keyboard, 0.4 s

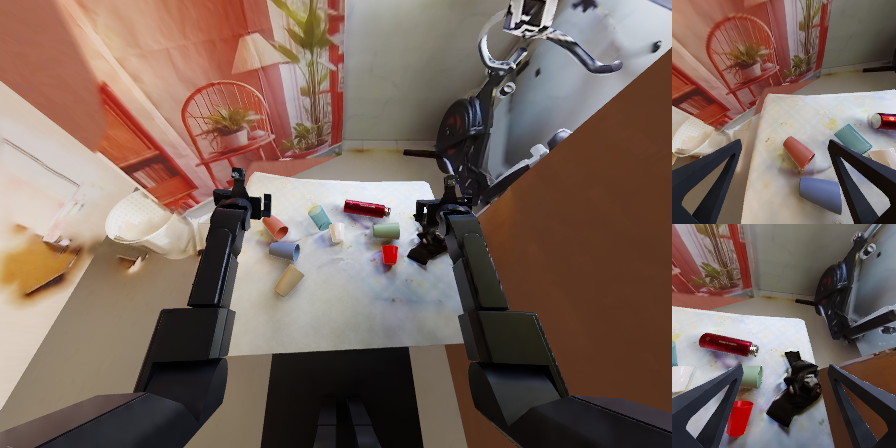R 308 528 383, 10 55 83, 99 -14 -2, 99. L -260 508 392, -10 52 85, 98 18 1, 100. Base. Camera 808, 0 87 50, 100 0 0

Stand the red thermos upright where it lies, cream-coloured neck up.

L> x1 B 20 0 0.0
